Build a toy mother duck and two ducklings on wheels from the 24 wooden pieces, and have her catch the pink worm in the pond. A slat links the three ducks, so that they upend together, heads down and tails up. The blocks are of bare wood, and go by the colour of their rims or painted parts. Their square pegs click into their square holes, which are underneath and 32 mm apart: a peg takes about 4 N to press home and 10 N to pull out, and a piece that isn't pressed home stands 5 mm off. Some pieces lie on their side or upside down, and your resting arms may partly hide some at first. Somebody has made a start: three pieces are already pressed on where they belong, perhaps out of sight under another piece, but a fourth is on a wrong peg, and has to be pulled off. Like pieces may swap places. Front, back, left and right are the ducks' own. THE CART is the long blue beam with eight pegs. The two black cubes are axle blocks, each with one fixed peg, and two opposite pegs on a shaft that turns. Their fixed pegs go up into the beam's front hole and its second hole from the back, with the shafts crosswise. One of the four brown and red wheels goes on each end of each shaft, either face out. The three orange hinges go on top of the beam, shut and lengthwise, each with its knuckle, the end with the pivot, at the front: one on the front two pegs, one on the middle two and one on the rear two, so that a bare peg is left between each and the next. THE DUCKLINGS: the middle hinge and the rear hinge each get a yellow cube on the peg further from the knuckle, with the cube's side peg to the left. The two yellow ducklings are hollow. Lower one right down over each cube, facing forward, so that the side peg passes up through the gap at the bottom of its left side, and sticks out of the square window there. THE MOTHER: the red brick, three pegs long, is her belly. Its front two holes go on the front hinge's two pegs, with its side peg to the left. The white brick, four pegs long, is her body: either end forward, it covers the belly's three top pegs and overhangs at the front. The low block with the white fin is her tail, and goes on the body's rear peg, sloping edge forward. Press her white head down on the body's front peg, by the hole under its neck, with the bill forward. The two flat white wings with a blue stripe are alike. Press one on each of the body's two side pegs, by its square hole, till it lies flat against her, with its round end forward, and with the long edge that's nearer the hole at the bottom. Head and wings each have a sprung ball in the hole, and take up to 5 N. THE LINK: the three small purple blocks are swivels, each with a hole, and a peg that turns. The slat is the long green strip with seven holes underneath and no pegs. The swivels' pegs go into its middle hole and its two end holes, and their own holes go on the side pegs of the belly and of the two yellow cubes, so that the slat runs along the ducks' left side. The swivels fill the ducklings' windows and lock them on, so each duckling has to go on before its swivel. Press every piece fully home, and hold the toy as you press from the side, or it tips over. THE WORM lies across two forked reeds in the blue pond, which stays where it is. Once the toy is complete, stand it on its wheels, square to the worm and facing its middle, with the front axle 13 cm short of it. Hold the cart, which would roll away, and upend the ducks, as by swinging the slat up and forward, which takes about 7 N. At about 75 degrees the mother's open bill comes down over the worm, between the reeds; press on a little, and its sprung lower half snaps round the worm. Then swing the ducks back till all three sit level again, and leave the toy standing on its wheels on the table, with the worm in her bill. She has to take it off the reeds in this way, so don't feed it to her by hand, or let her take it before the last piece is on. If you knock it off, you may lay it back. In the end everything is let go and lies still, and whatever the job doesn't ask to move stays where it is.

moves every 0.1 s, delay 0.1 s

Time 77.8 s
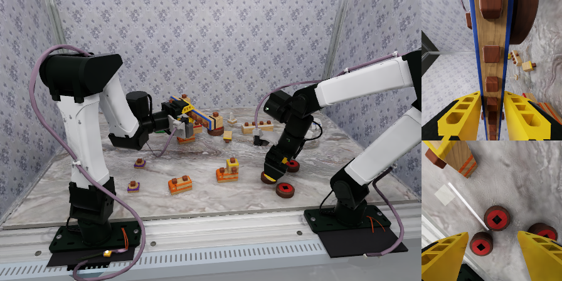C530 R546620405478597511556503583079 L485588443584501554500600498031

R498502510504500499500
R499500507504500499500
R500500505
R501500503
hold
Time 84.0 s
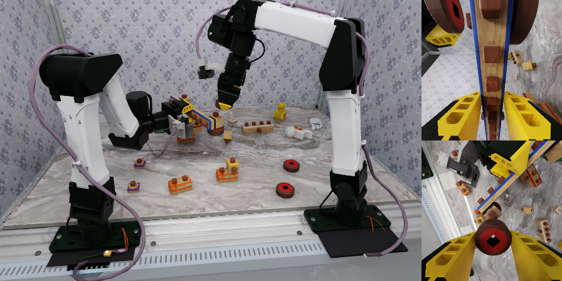C530 R507575426474597505518500598051 L485588443584500554500600499031

R484512503
R489511502
R492508504501503499490
R493505505502503500490
R494504505502503500490
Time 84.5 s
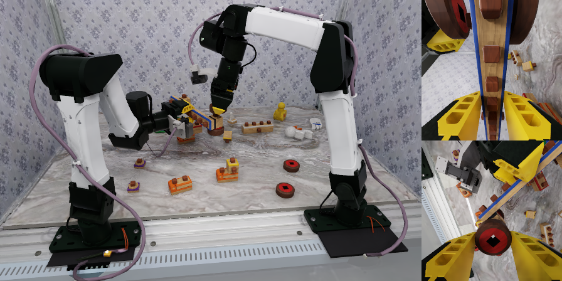C530 R504578425476597502517502599051 L485588443584500554500600499031

R495501505503503501490
R495500505503503501490
R495500505503503501490
R496500505503503501490
R496500505503502501490
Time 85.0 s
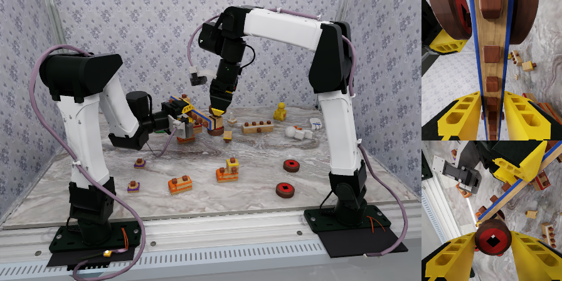C530 R503579425477597502518503598051 L485588443584500554500600499031

R497500505503501500490
R499500503
hold
hold
hold
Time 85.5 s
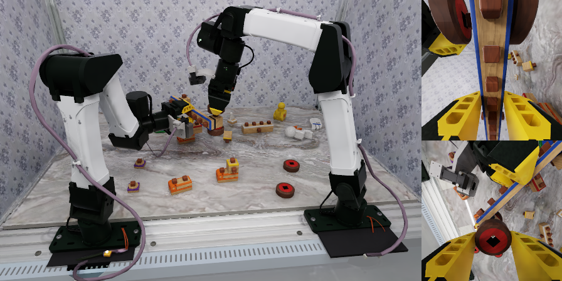C530 R502579426476597505519500598051 L485588443584500554500600499031

hold
R500503500
R499506501499500499490
R499509501498500498490
R499510501498500498490
R500507500
R500505500
R500505500
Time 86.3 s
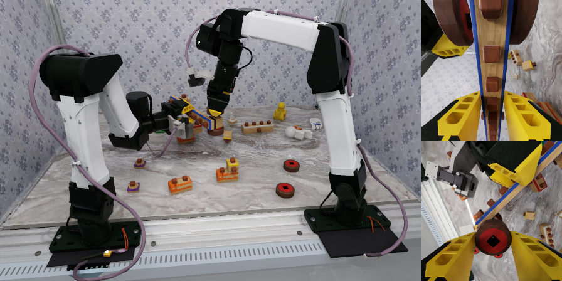C530 R502580427477597504519500598051 L485588443584501555500600499031

R500505500
R501505500
R501505500
R501505500
R501505500
R500504500
R500502500
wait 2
R502505499499500499490 L501494500501500499490
R504509498 L500489500503500498490
R505512498498500498490 L500486500504500497490
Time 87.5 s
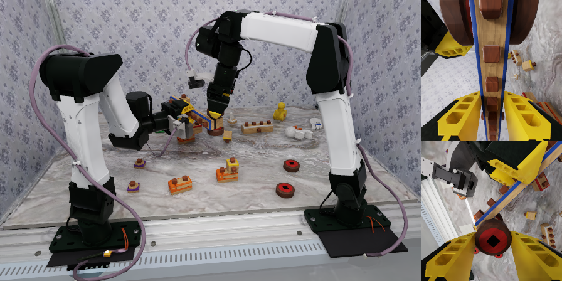C530 R502582427478598503519501598051 L485588443584501555500600498031

R505508498 L500484501504500497490
R506506497 L500479501506500496490
R507508497498500498490 L500475502507500495490
R508510496498500498490 L500472502508500494490
R510512496497500497490 L500469502509500493490
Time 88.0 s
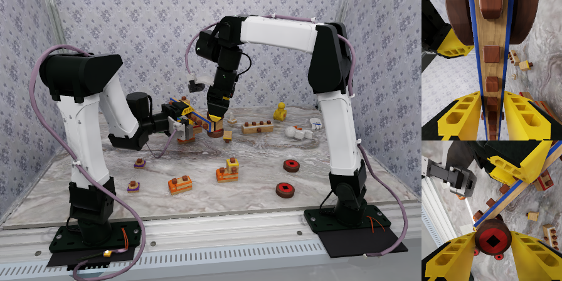C530 R502584427478598503519501598051 L484590443584503555499600497031

R510514495496499496490 L500467502509500493490
R509514495496499496490 L500466502509500493490
R509513494495499495490 L501466501509500493490
R509513494495499495490 L501466501509500493490
R509513494495499495490 L500465502509500493490
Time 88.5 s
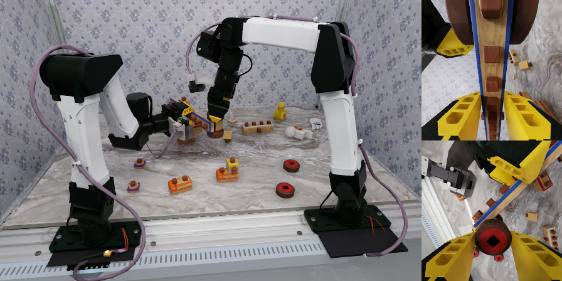C530 R502584427477597504519500598051 L484590443584503555498600497031

R509513494495499495490 L499465502509500493490
R509512494495499495490 L500465502509500493490
R509513494495499495490 L501466501509500493490
R509512494495499495490 L501466501509500493490
R509513494495499495490 L500466502510500493490
R509514494495499495490 L499467502510500494490
R509515494495499494490 L500468502511500495490
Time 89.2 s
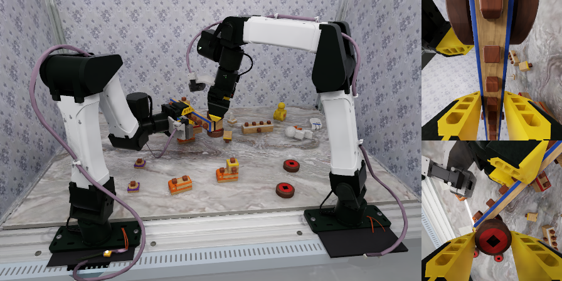C530 R502584427476597505519500598051 L484590443584503555500600495031

R509517494494499494490 L501470501510500495490
R509518494494499493490 L501473501509500495490
R509520494494499493490 L500476502508500496490
R509522494493499492490 L499478502507500496490
R509523494493499492490 L500480501507500496490
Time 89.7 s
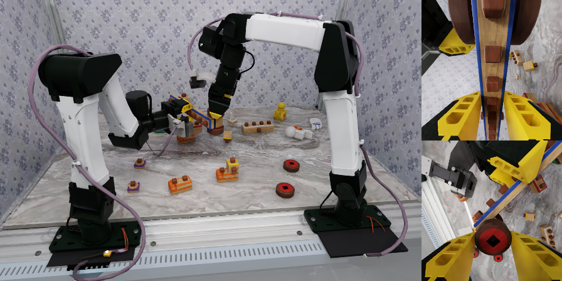C530 R502582427474596506519499598051 L485587443584500555501600499031

R509525494493499492490 L500483499506500497490
R509526494492499491490 L500484499506500497490
R510527493492499491490 L500484499507500497490
R510529493492499490490 L500486499506500498490
R510529493492499490490 L500487499506500498490
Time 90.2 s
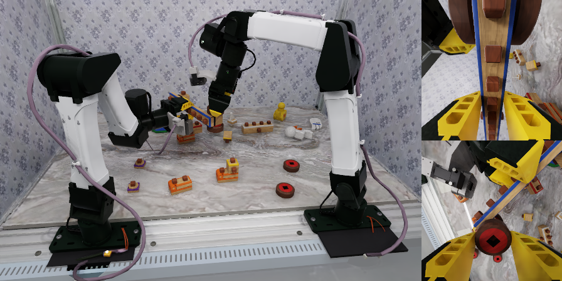C530 R502580427472596508520498598051 L484585444583498555502600499031

R510529493492499490490 L500487499506500498490
R510530493491499490490 L500487499506500498490
R510530493491499490490 L500488499506500498490
R505515497496500495490 L500494499503500499490
R500500500500500500490 L500500499500500500490
R500501500500500500529
R500505500499500499529 L500504499
R501511499497500497524 L500512498
R502505498 L500555499490499511490
R503505499 L501564499486500511490
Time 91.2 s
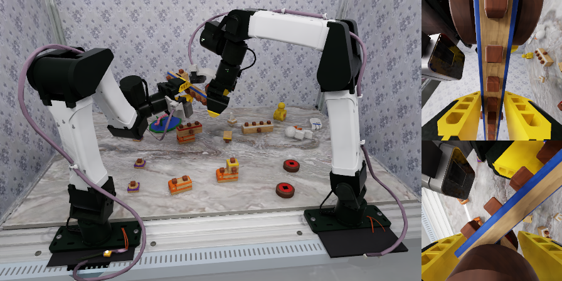C530 R501579427470595508519498598079 L484569444583483553513598512032

R503505499 L501562499487499511490
R505499499 L501558500488499511490
R507490498 L501547501491499511490
R509478496 L500533503495499510490
R510469496 L500522502498499509490
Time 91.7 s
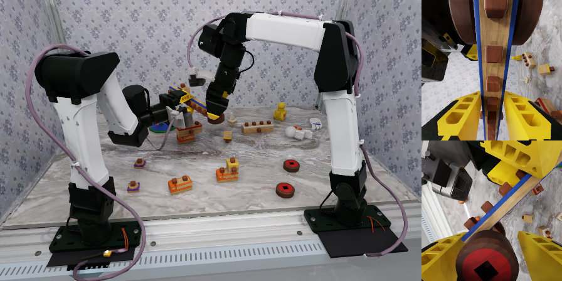C530 R501581428472596507520498598079 L484578443584490554511599501032

R515462489501503501500 L500518502499499507490
R521462483500508500500 L499515501499499506490
R534465467499520501500 L505511492500503505490
R543458455500531505500 L511506482501507504490
R551463445501539508500 L519502467501512502490
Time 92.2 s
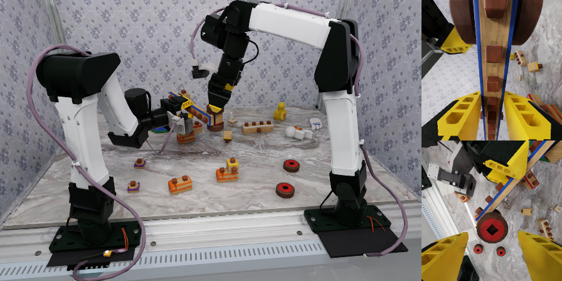C530 R505574424474596509530499595079 L485585442584498554504600498032

R553472446501543511500 L524498455502517502490
R553502456499546508492 L525492445504521501490
R547524466498548507492 L524487440506523500490
R540542476498545506500 L520489439506523500490
R534548482500542506500 L518492439505523500490
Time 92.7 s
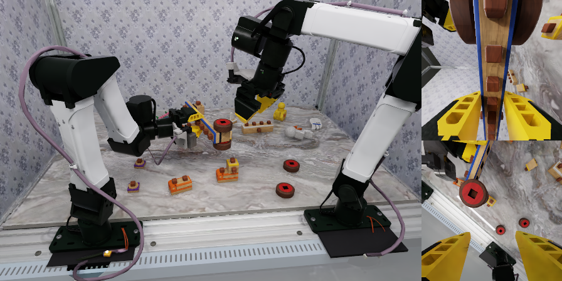C530 R526576402480597517571502570072 L494588425594502534499600496032

R531550487502538505500 L513493447504520500490
R529550489503534505500 L510494453503518499490
R529550490505531505500 L506495462503514499490
R531550491506530505500 L504495467503512499490
R527544494506526505500 L502492479504508499490
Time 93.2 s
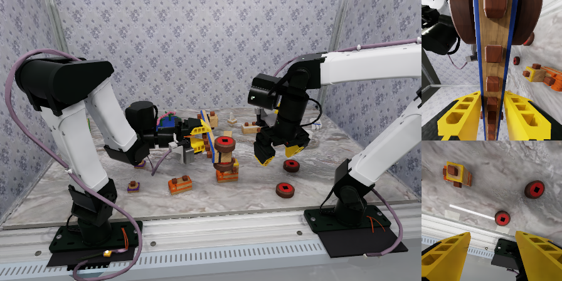C530 R542601393495598519592498538072 L498590407599503513498600496032

R523538497506523505500 L501489488504505498490
R512529503507517506500 L500491494503503498490
R505524506506511506500 L500493496502502499490
R498510508506507507500 L500493496502502499490
R495500508506504506500 L500493496502502499490
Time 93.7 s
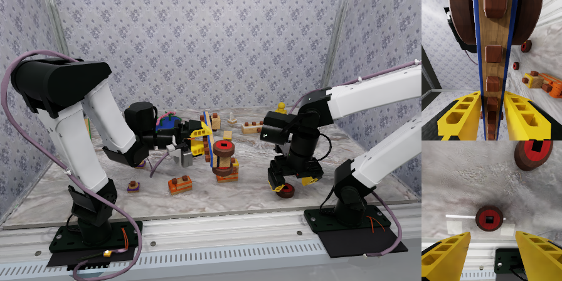C530 R553621389502598522599495514072 L498589403600503507498600498032

R494494508505502506500 L500493497
R497494506505502504500 L500495498
R499494505504501503500 L500498500
R500494504504501502500
R501495504503501502500
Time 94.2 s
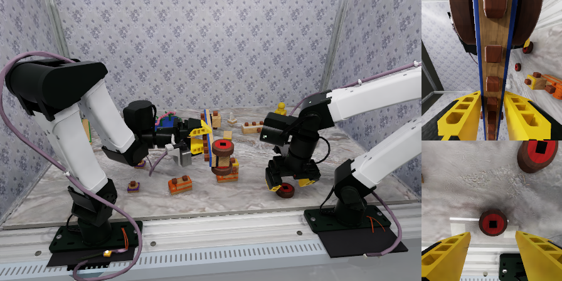C530 R551621390499597525599498512072 L498588401600502505498600500032

R501497502
R501499501
hold
L501499502
hold
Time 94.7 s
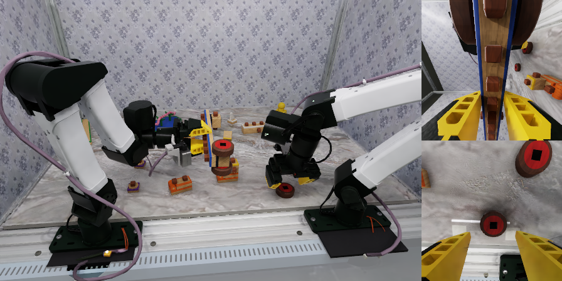C530 R551621391497596527599500511072 L498588401600502505498600500031

hold
hold
L500499502
L501499501
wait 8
R500507501
R500513503
R499519505
R495520508
R491516508500498503500
R490512508500498503500
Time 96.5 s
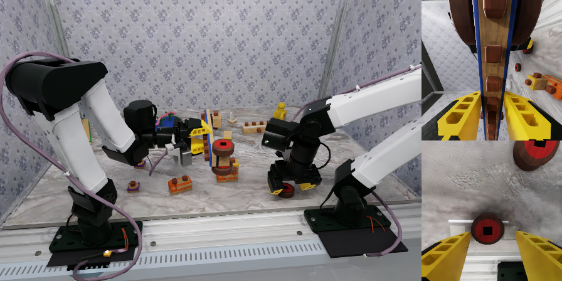C530 R553626391500597526600497509072 L499587401600502505498600500031

R490507506500497503500
R490503504500497504500
R491501502500497504500
R492501501500498503500
R493500501500498503500
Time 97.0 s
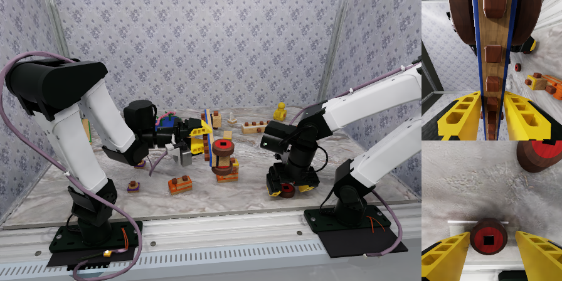C530 R553629393500596526599497510072 L499587401600502505498600500031

R493500501499498503500
R494500500
R496500500
R497500499
hold
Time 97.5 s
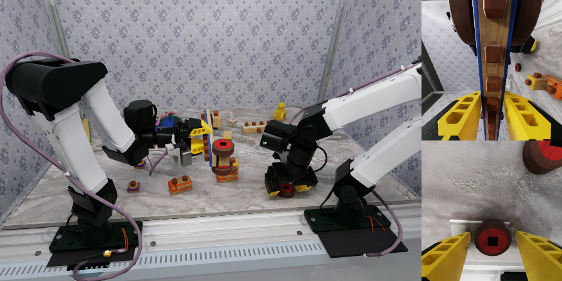C530 R552629393498597526599499512072 L499587401600502505498600500031

hold
R500500500500500500460
R500500501500500500460
R500500501500500500460
R500500501501501500460
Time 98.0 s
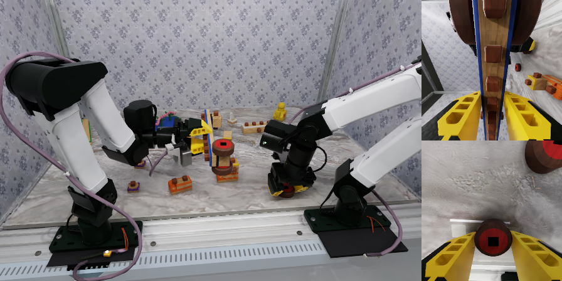C530 R552629393497597525599500512051 L499587401600502505498600500031

R500500500501500500460
R500500500501500500460
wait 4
R500485501
R500470501
R495445503500497499490
R491426504499493498490
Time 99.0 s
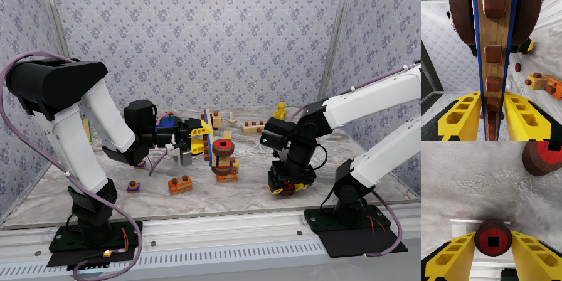C530 R551627393497597525599500512051 L499587401600502505498600500031

R481424508496479495490
R477431509493466490490
R471444512491457487490
R467451513490451488490
R466455515491448492490
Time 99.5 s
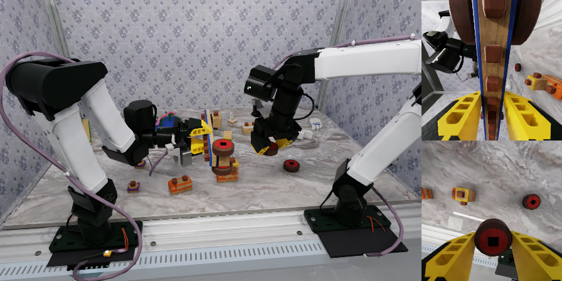C530 R536597402490597524592499539051 L499587401600502505498600500031

R465456518492447495490
R465461520493446497490
R465466521494445498490
R468472522495445500490
R470475523496445501490
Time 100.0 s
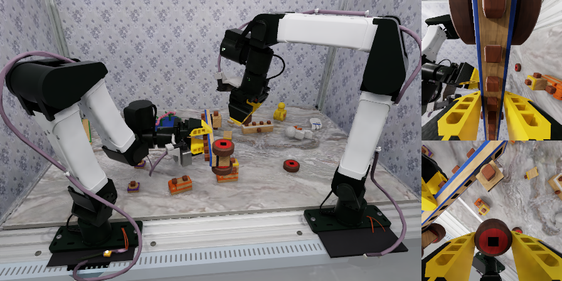C530 R519580416483598514555498584051 L499587401600502505498600500031

R476481520496450502490
R481486516497455503490
R489496507496464502490
R493503502496471502490
R496504496495480502490
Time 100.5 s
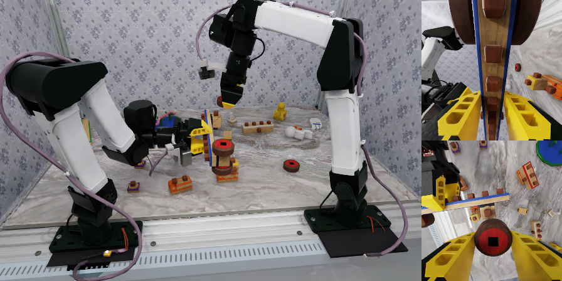C530 R509574428476597506510496599051 L499587401600502505498600500031

R497502494495487502490
R498499494496492502490
R498498494496495502490
R499499494495497502490
R499499494495498502490
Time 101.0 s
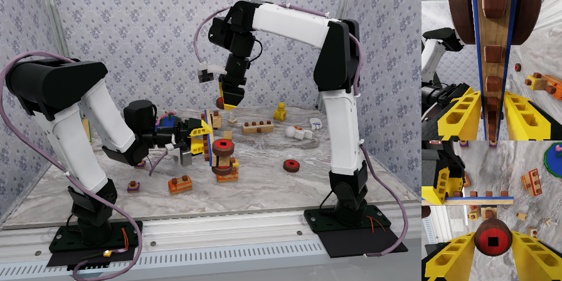C530 R509576429476597502495497600051 L499587401600502505498600500031

R499499495496498501490
R499499497497499501490
hold
hold
hold
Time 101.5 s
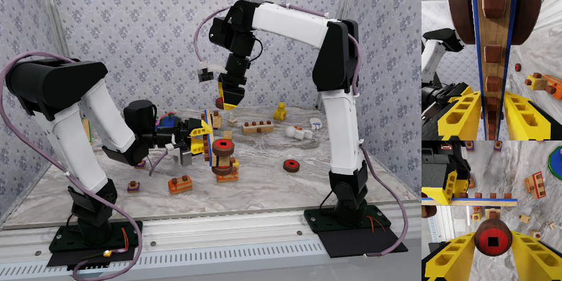C530 R508576427474597498493500600051 L499587401600502505498600500031

hold
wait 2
R491503500501500500490
R483506499502501501490
R480510499503501502490
R480511498503501502490
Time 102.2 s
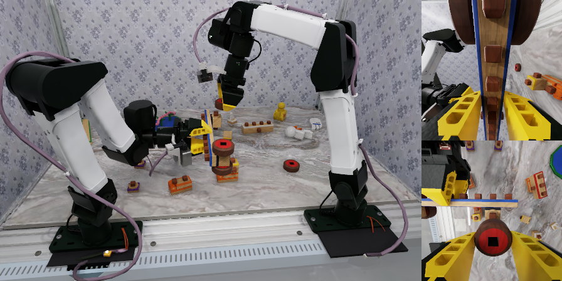C530 R508576427474597497493501600051 L499587401600502505498600500031

R485509500504502502490
R490507502503502501490
R493505504503502501490
R494503504503502501490
R495504503503502501490
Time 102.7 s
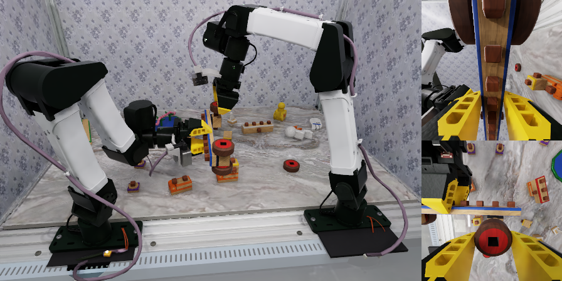C530 R504578426473596497492501600051 L499587401600502505498600500031

R495504503503502501490
R496503502503501500490
R497499502
R499497502
R501498501
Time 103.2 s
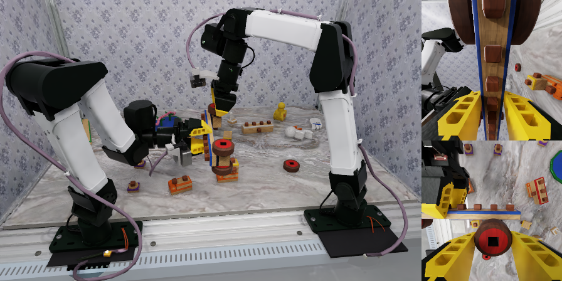C530 R503580427473596499493499600051 L499587401600502505498600500031

R501498501
R501498500
R501498499
R501498499
R501498499
R501498499
R501498499
R501498499
R501498499
R501498499
R501498499
R501498499
R501498499
R501498499
R501498499
R501494499500500501490
R501490499
R500494499
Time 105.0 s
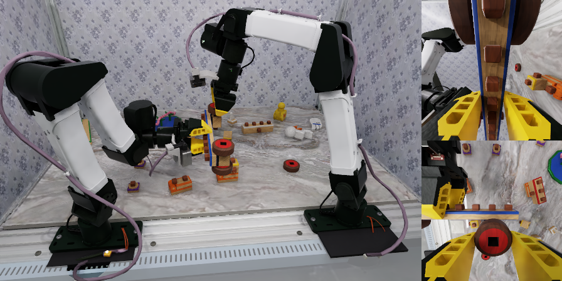C530 R503579427473596500494498600051 L499587401600502505498600500031

R501498499
hold
R501503499
R500503499
R500503500
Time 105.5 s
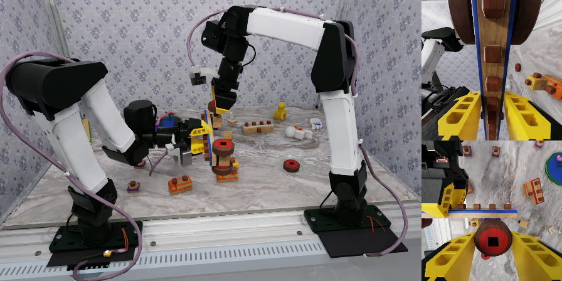C530 R503578427472596501494497600051 L499587401600502505498600500031

R500503500
R500503500
R500503500
R500503500
R500503500
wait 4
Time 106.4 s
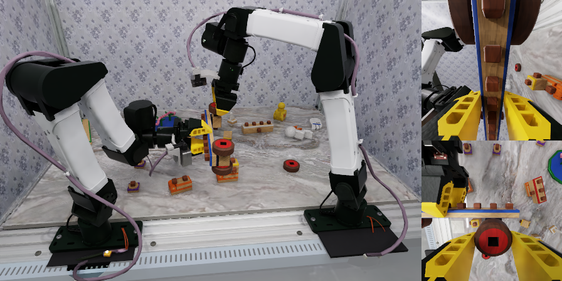C530 R503579427473596500494498600051 L499587401600502505498600500031

hold
hold
hold
R498500500
R497501500500500501490
R498501500
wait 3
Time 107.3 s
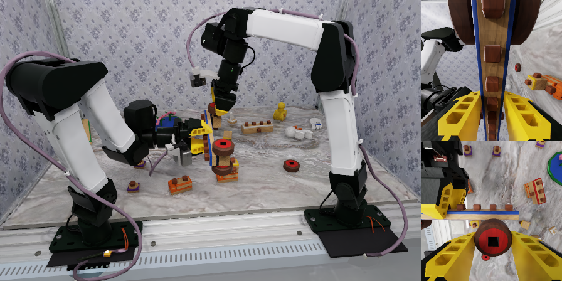C530 R503579427472596500493498600051 L499587401600502505498600500031

hold
R500503500499500500490
R499506501498500499490
R499508501
R498507501
R498507501
R499505501
R499506501
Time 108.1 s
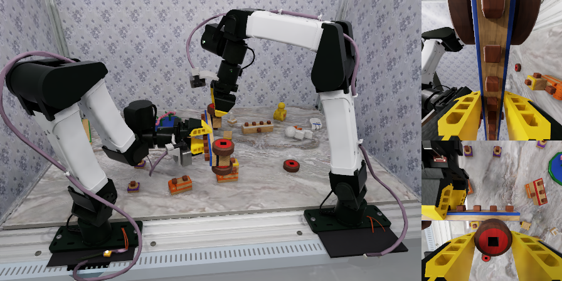C530 R502580427472596499493499600051 L499587401600502505498600499031

R499505501
R499505500
R499505500
R499505501
R500505501
R500505501
R500504500
R500504500
R500503500
R500502500
L499498500
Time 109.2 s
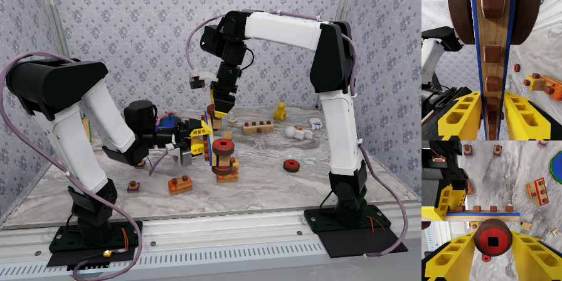C530 R502581427472596499493499600051 L499588401600502505498600498031

L499498500
L499498500
L500498501
L500498501
L500498501
L499498501
L500498500
L500498500
L500498500
L499498500
R501492500 L500498500
R501483500 L500498500
R508480501 L500498500
R517478500499500501490
R526486498
R530490498 L500502500
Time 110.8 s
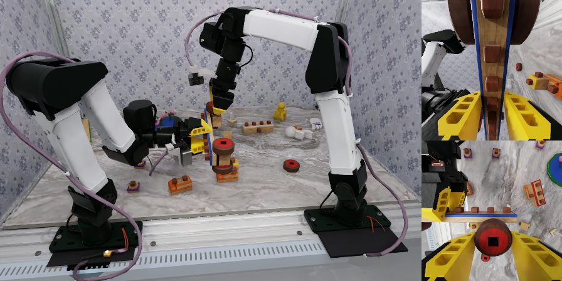C530 R502579428472596498494500600051 L499587402600501505499600501031

R524489495 L500502500
R518487493
R511486494503498502490
R510486494502498502490
R509485494503498502490
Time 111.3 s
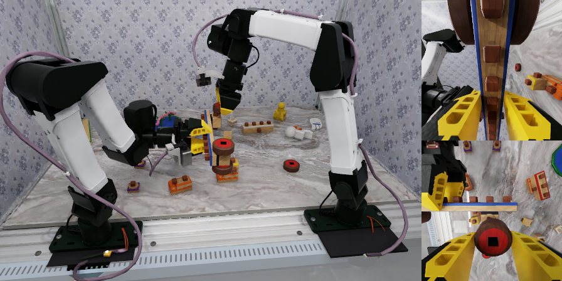C530 R506580429473596496494503600051 L499587401600502505498600499031

R509485495503499502490
R508485495503499502490
R506488497
R504493498
R502499499
